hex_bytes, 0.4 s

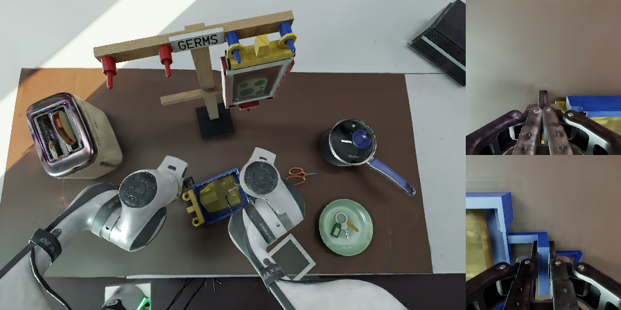R 85 739 19, 4 100 1, 92 -5 39, 13. L -175 728 -11, 0 100 -1, 92 0 39, 0. Camera 763, 2 99 15, 100 -2 0

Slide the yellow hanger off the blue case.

800800800800800800FFF78E7F9817800800800FFF
